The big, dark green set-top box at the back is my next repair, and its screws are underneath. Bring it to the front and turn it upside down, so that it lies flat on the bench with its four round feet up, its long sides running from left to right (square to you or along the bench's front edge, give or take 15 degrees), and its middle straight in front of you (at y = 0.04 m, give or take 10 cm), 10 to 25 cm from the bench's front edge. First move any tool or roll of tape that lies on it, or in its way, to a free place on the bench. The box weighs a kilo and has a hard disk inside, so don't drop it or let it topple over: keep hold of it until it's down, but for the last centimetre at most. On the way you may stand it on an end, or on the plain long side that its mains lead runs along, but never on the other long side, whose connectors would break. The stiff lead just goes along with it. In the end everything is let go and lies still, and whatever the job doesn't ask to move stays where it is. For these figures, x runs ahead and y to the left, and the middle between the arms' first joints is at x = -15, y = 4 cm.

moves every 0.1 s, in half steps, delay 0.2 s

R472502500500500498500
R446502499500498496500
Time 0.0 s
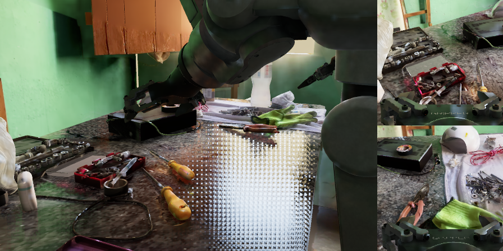C515 R588539527425559531540503591102e698497433 L480536398453557568583501556102e594489301

R422496496500496498500e498530574
R420496498500496496500e526494617
R419498492498494496500
R449500491500494496500
R451504491500494494500e516462617
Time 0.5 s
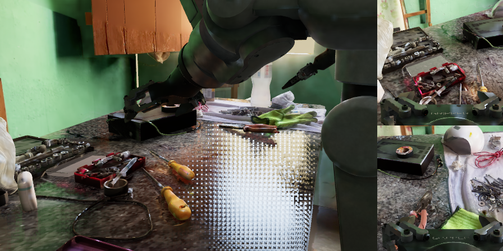C515 R574540528427561531541503591102e699500449 L480536398453557568583501556102e594489301

R436504493498496496500e500462648
R424502494502494494500
R452504497502496496500
R450500497500496496500e469486594
R438504499e452482619
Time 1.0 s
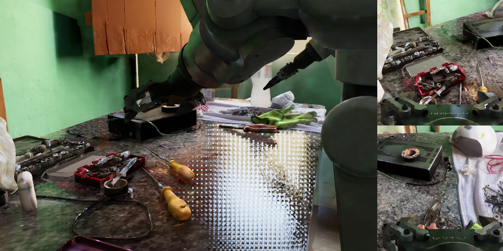C515 R558540527429564528538501592102e698492484 L480536398453557568583501556102e594489301

R424498500502494494500
R452502497500496496500
R448496503500498498500e448496567
R436504499498498496500e430492584
R424498506502496494500
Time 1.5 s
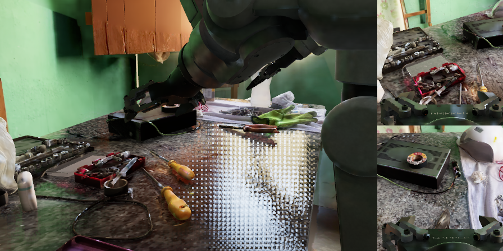C515 R545541526431568526538503593102e686492504 L480536398453557568583501556102e594489301

R450498503
R448496501
R436504497500498496500e425494554
R422500500500496496500e407490563
R448496507
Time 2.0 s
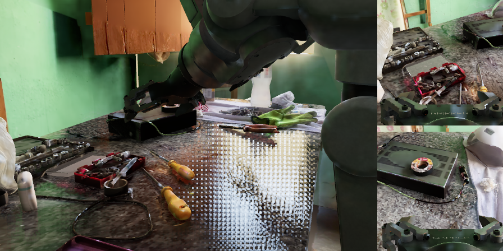C515 R532542526433570525536502593102e672492517 L480536398453557568583501556102e594489301

R450498503500498496500
R438504499498500494500e422494536
R420496502500498496500
R448498503
R450500503
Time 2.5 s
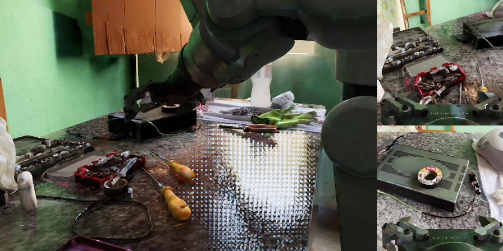C515 R514542526436573523534501594102e652491528 L480536398453557568583501556102e594489301

R446504501500498496500e433482524
R440502497e429476526
R450496507500500496500
R468500502
R474498501
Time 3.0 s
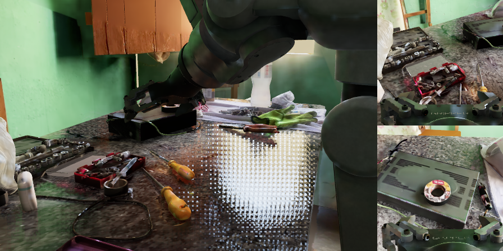C515 R503542526437575522533501594102e638488533 L480536398453557568583501556102e594489301

R478502501e471468518
R478502499500498498500e471458522
R482498505
R484498505
R486502499e481472511
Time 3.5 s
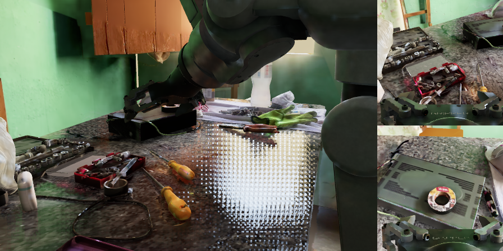C515 R497543526438576521533501594102e631484536 L480536398453557568583501556102e594489301

R488502499e479462515
R488498503
R490498503
R494500498e486478507
Re490478507
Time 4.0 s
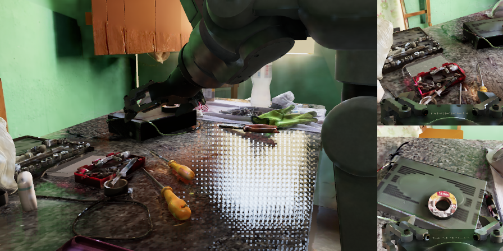C515 R494543526438576521533500594102e627479538 L480536398453557568583501556102e594489301

hold
hold
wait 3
R488516505
R474532507
R464546508e456494498
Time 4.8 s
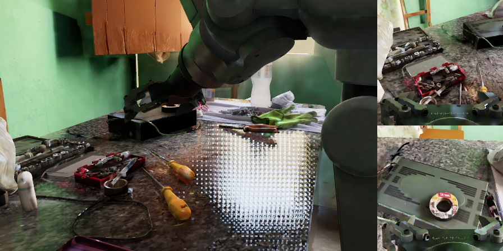C515 R493543526438576521533501594102e624477538 L480536398453557568583501556102e594489301

R464554506e452490499
R467546512
R469538512
R476528509
R484524505e474488499
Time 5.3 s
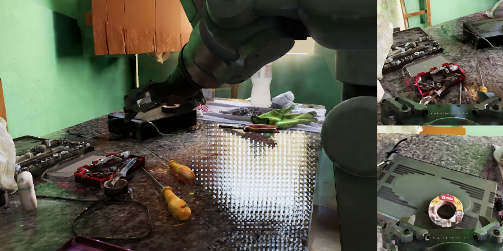C515 R484554528438576521533501594102e616477538 L480536398453557568583501556102e594489301

R490516503e478480503
R492508502
R494502500500500498460
R496502498500500498460
R496498498500500500460
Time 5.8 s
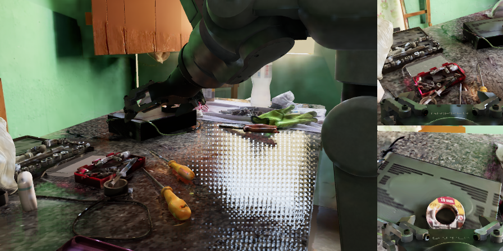C515 R482558529439576521533501594098e612475537 L480536398453557568583501556102e594489301

R498498500500500500460
R498498500500500500460
R498498500500500500460
R498498498500498500460
R500488498
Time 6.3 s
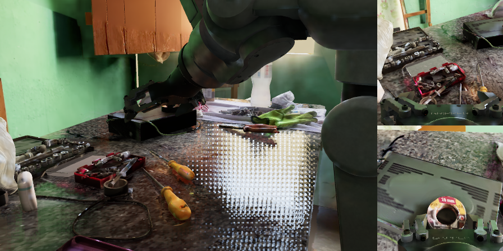C515 R482558529439577521533501594063e612475537 L480536398453557568583501556102e594489301

R500476500
R504458500
R504444500e507462512
R510442499e513456513
R518448497
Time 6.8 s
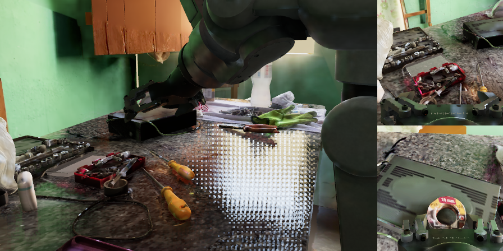C515 R482553529440577520533501595063e612473538 L480536398453557568583501556102e594489301

R516472497
R506490496
hold
hold
hold
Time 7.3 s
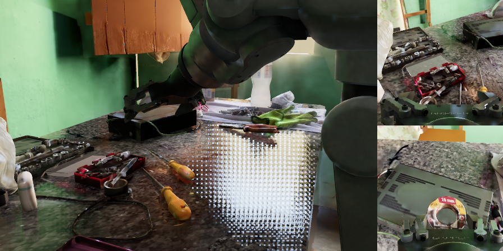C515 R485545528439577520532500595063e616467540 L480536398453557568583501556102e594489301

R528502495
R555508489500496500490
R573514484
R577518480500494500490
R573516478500494500490
R575518480500494498490e560484503
R573516480500494500490e562482501
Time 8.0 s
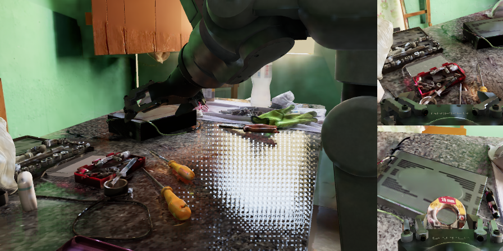C515 R500547526438576519529500596063e629466541 L480536398453557568583501556102e594489301

R573514482500494500490
R573512482498494500490
R575516480498494498490
R575516480
R573516478500494500490
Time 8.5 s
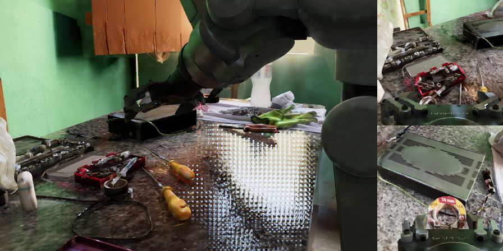C515 R518549522437576516525500597063e645462540 L480536398453557568583501556102e594489301

R575516478500494500490
R577518482498496498490
R575514478498494498490
R575514480
R575516480498496498490
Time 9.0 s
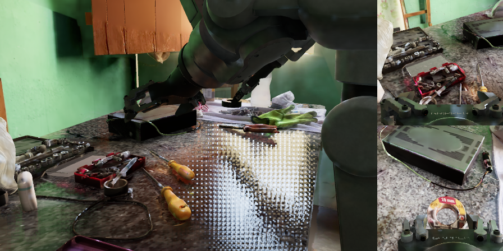C515 R536552518436576513520500598063e662459536 L480536398453557568583501556102e594489301

R575516480498494498490
R575516482500494500490
R575516482
R577518480498496498490
R577516480
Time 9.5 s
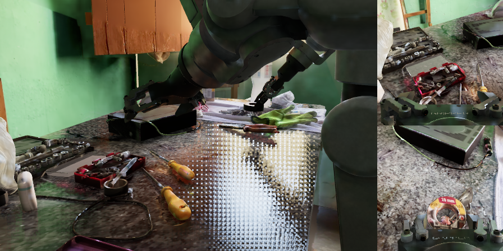C515 R553555514436576511516499599063e677453528 L480536398453557568583501556102e594489301

R575516482498496498490
R575518480498494498490
R575518482
R577520482498496498490
R573526480
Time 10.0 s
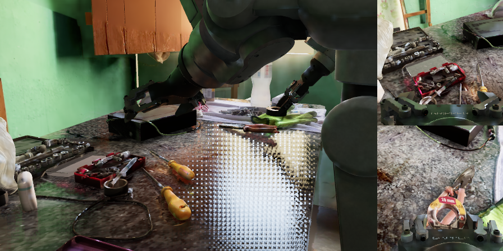C515 R571558511435576508511500599063e689446519 L480536398453557568583501556102e594489301

R573534486500496498490e509466487
R571538484e502470496
R555548489
R538556492498498496490
R520548493
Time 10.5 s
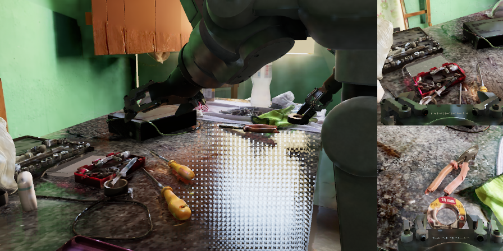C515 R585564507435576506508500600063e693440515 L480536398453557568583501556102e594489301

R510534495
R504520496
R502516496
R502512498
R502508496
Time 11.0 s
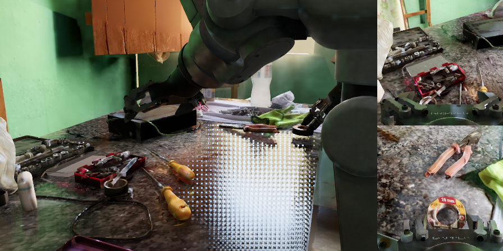C515 R588572507436577505508500600063e691443518 L480536398453557568583501556102e594489301

R504506496500500500528
R504504496500500500528
R504504496500498500525
R504504496500498500509
R504504496
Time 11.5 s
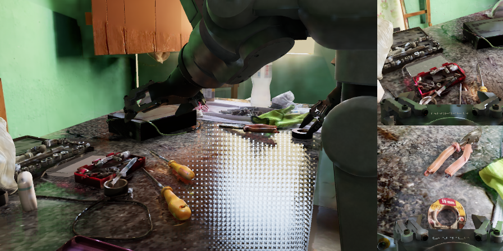C515 R588573507436576505508500600085e690444519 L480536398453557568583501556102e594489301

R502502498
hold
hold
R504480500
R510460497
R510430501
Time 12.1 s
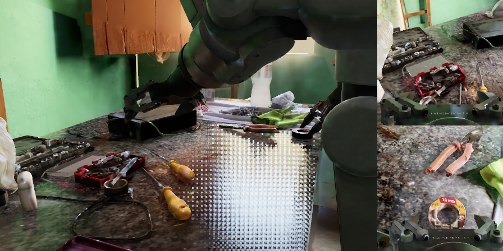C515 R589573506436577504507501600090e691442516 L480536398453557568583501556102e594489301

R508410502
R502438504
R496474504e502480492
R496496502e492494506
hold
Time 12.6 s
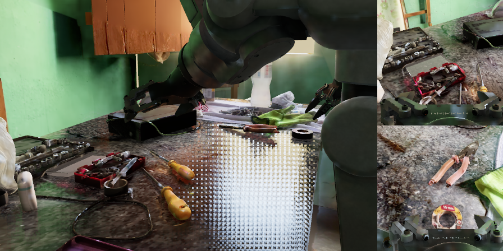C515 R591559506436577504507500600090e698433508 L480536398453557568583501556102e594489301

hold
hold
R480476509494504502500 L493502520502500494500
R463454518490508505500 L484504539505498490500
R461452524494506506500 L484500541506498492500
R455460524492506506500 L482504545505498490500e429514484
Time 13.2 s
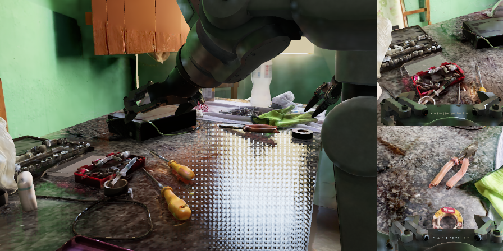C515 R589557507436576503509504600090e697432508 L479536401455558568583498556102e590491301

R447464529488510505500 L477506559507498486500e409516483
R436460533488510507500 L475510565507500484500
R457472522494504506500 L484506541505500490500
R455486526492506506500 L482506539503498490500e423490484
R446494531486510507500 L479510553507496486500e399486485
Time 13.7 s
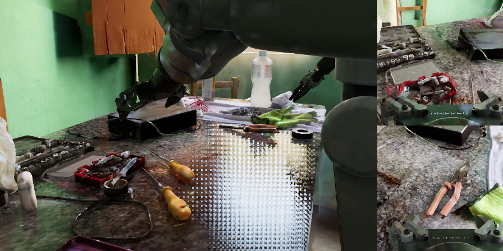C515 R576547513432573501516514598090e697436509 L474537415460558571581485557102e569497300

R430492538486512509500 L473508564507500486500
R455494526492508504500 L484510537503500490500
R455496526492506504506 L480506539503498490500e432496506
R444498531486510507506 L479510553505498486500e417498512
R430498540486512509500 L471506562507498486500
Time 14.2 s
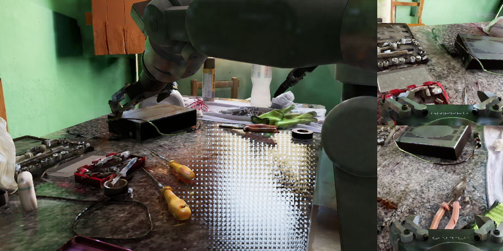C515 R564546519429570498524526594091e692443516 L470539427466558574577472558102e550498300

R455500528492508504500 L480508539505498490500
R453500527490508505500 L480506541505498490500e437490513
R444500531486510507500 L477510553505498486500e421488520
R430498540486512509500 L471510560505498486500
R455498528492508504500 L480508539503498490500
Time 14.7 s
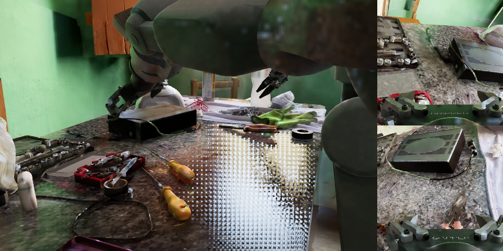C515 R550546525424565497530539587095e685450523 L465540441472557577572460556102e534499305

R453498527490508505506 L480506541505498490500e447492521
R444498531486510507506 L477508553507496486500e435490529
R430498540486512509505e461546520 L469512560505496484500
R455498528490508507500e477536511 L480510539503498490500
R457502524488508505500 L478506541505498490500e461498528
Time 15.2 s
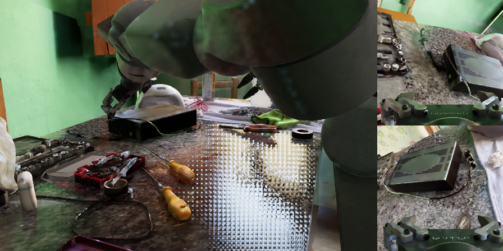C515 R536545533420561496535550579101e676457529 L460541455477556579565448555102e520500314

R447504529486512505500 L477508553507498486500e452498539
R430500536484512507500 L467508560507496486500
R455498526490508505500 L478508539503496490500
R456498530490508507500 L482508539503498488500e466496534
R444500533486512507500 L477506553507498486500e456494542
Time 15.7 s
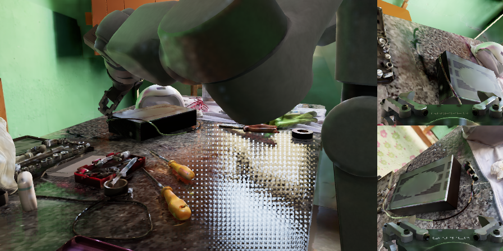C515 R525546538418557496538560571101e668465532 L455542466481554582559439553102e512504324

R430500538484514509500 L467510562507496486500
R453498527492508506500e470536502 L480510539503498490500
R455500528492508504500e470538500 L480508539503498488500e470494536
R450502531486510505500 L475506547505496486500e464488540
R445500529486510507500 L473508550505498488500
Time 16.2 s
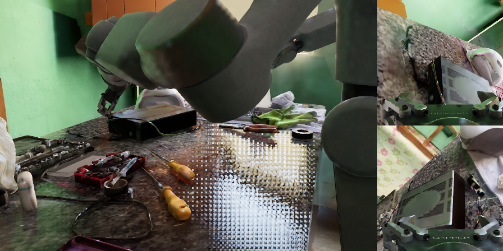C515 R512545544415552497540569561101e659472535 L451544478486551585551430551102e505506335

R457500526490508505500 L480510539505498490500
R475498517494506502500 L487508523502498494500
R479494515496506502500 L489506519502498496500e472474509
R479496515494506502500 L491502521502498494500e466466506
R477494513494504504500 L489506513
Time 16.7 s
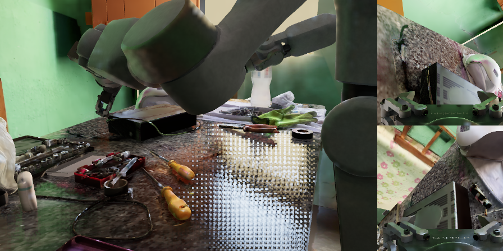C515 R502546550413549499542575551101e651478535 L447544489489548587543423548102e500505344

R481496513 L491504513502500498500
R487498511498502502500 L493504512
R486496509496504502500 L495504510500500496500e480480505
R488496509 L495502510e476472503
R488496509 L490500507500498498500
